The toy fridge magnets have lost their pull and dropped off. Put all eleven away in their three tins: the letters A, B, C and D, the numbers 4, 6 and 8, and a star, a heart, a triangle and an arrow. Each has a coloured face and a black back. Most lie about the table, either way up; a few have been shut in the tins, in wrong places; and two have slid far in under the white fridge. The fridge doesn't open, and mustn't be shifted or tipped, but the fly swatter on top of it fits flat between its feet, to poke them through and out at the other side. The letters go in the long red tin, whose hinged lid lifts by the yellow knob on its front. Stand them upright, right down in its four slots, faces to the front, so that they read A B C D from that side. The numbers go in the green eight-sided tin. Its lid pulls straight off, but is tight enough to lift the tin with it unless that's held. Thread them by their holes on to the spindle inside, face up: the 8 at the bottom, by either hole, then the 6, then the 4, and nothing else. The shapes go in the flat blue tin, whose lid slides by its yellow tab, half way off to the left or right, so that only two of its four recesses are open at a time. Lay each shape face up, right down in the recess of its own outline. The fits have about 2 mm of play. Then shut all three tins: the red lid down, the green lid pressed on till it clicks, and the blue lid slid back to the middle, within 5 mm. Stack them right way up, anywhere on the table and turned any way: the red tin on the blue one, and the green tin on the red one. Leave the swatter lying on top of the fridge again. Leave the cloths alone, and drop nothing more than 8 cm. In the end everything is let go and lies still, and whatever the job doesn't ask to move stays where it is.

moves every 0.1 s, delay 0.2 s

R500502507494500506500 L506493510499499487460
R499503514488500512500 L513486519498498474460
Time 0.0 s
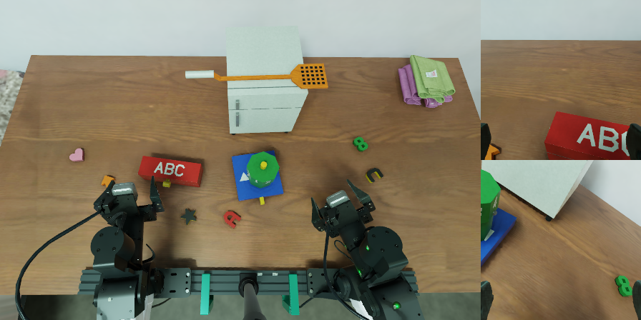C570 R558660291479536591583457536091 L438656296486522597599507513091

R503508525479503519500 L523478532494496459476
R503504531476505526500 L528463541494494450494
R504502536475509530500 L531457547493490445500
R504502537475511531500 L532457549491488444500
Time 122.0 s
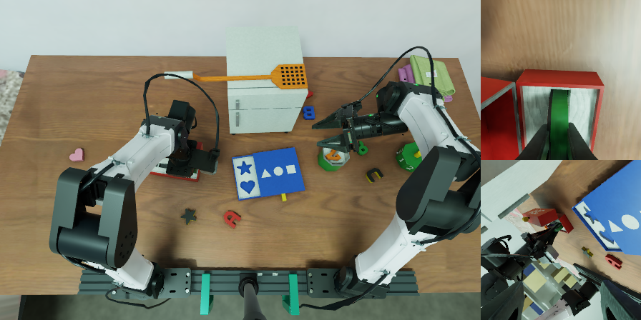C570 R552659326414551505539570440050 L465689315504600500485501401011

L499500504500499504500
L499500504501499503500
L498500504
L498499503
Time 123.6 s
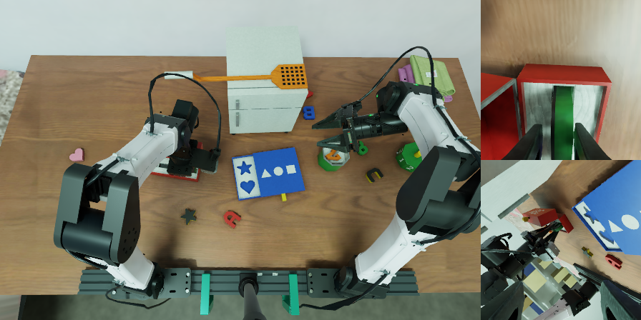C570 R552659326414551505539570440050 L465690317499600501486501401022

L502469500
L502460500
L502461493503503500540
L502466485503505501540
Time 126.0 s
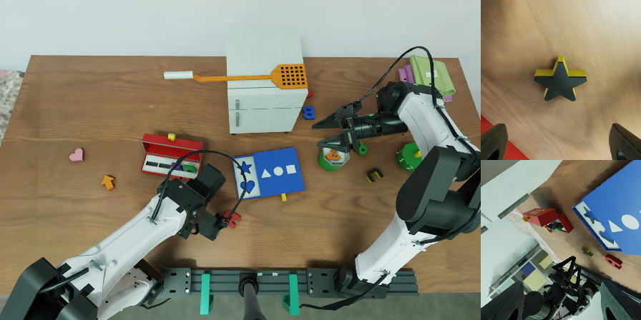C570 R552659326414551505539570440050 L466684281480598509452499412068

L501510497499501500500
L502519495498502501500
L501526494
L501528496
L501523499500500499500
L501518501
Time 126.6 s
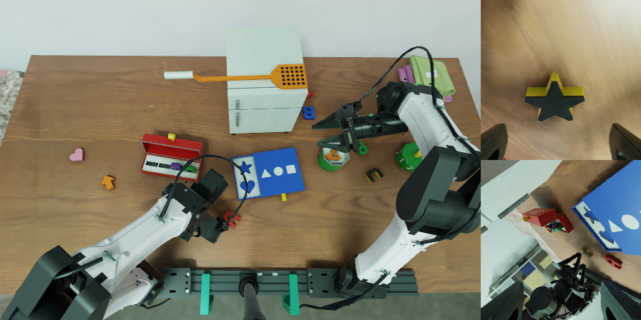C570 R552659326414551505539570440050 L467692279480598508450497413068

L501510501
L501505500
hold
hold
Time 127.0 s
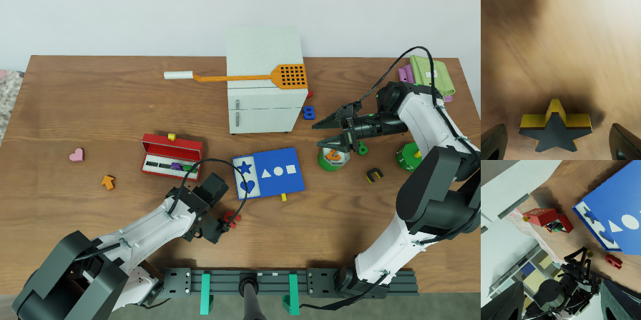C570 R552659326414551505539570440050 L467697279480598509450497413068

hold
hold
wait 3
R494495490512495500515 L500500500500500500471
R488491479524489500514 L500500501500500500471
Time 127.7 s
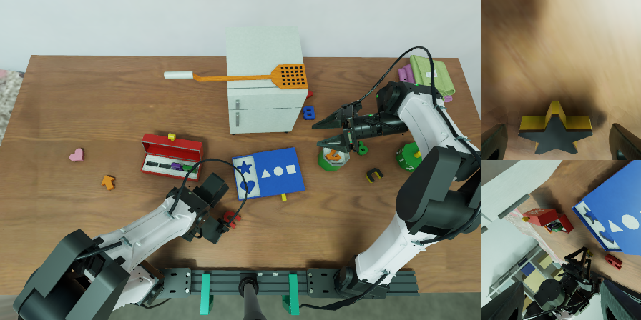C570 R552660326414551505539570440053 L467697279480598509450497413061

R480484464539483501507 L501498502501500499486
R475473457551480501500 L502497504501500499494
R471470453556477502500 L503488503501500498494
R469471450556476502500 L503479503501500498494
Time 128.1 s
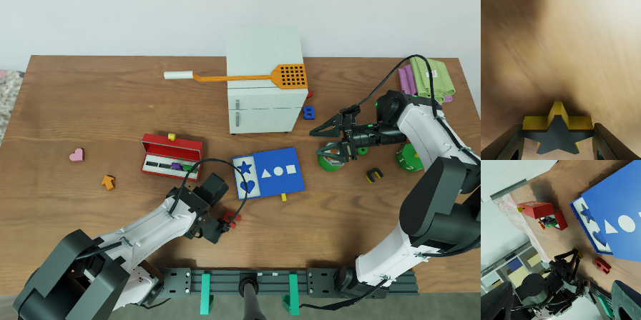C570 R548657316414549511545585474064 L467697279480598509450497413046

R469475450556475503500 L516467502504500483504
R469476450556476503500 L531457504508500467500
R469476451557476503500 L543449503510502454500
R470476449556477503500 L547449497510506448500
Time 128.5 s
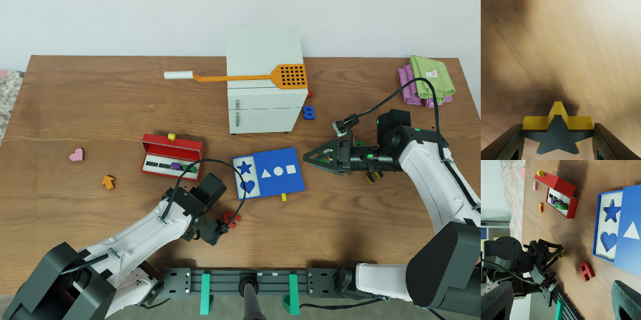C570 R541651303411542516545585527064 L469689280492599513452507413046

R471477449555477504500 L548452491510512447500
R471479448553478505500 L550451490513516447500
R471483452545481505500 L549449488515521449500
R471486455536484505500 L547448485516524452500
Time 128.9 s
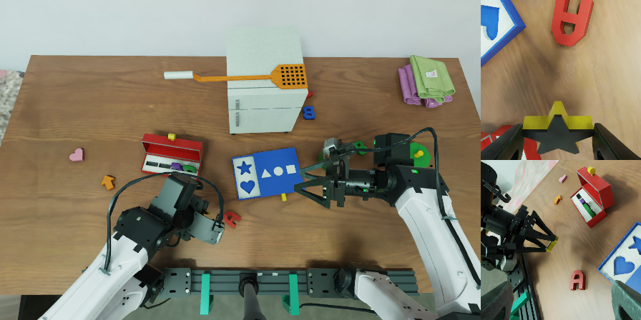C570 R532643289406531517532552579064 L482674282544585530464547419046

R473494469520489504500 L546448483518528456500
R476503481506493502500 L544450481519531459500
R485509490494498501500 L540453480521533465500
R493512494490501499500 L537456479521534469500
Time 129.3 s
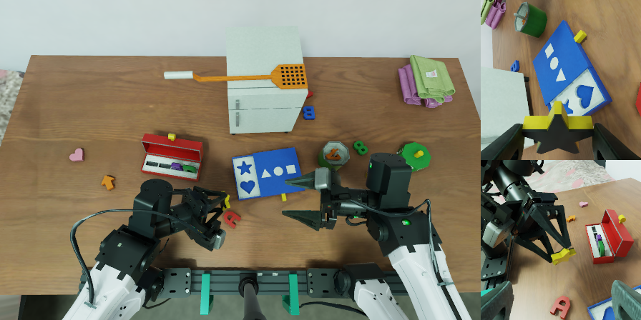C570 R522637280403520512515512598064 L498653283587535533483586453046

R498511496491502499500 L530467481517529479500
R498509497494501499500 L525479483512525487500
R498508496496500499500 L515490486505517493500
R498507496497500499500 L507497490500510497500
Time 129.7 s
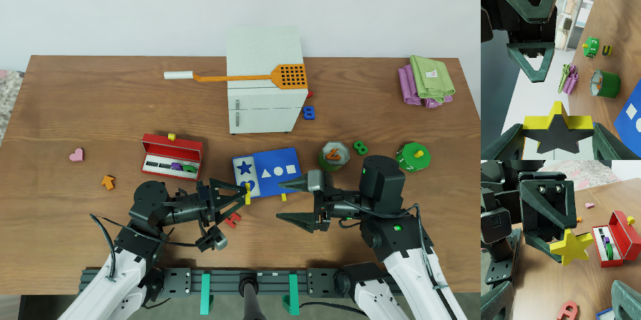C570 R522638280403521512516518597064 L507640282599506515497598481046

R499506497 L502499492498505499500
R499503498 L501496493499504499500
L501497494499503500500
L501497495
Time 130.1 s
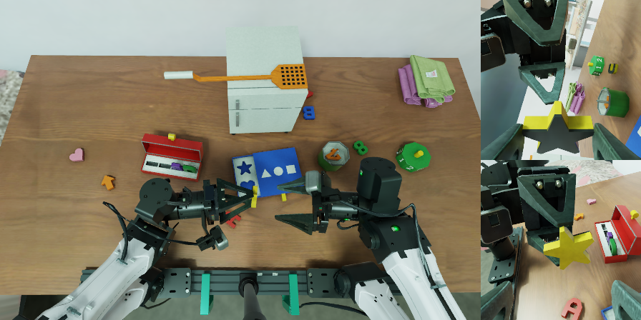C570 R521640279403522512516521596064 L509641281600505508497598480046

L501496497
L501496498
L501497500
L500497500
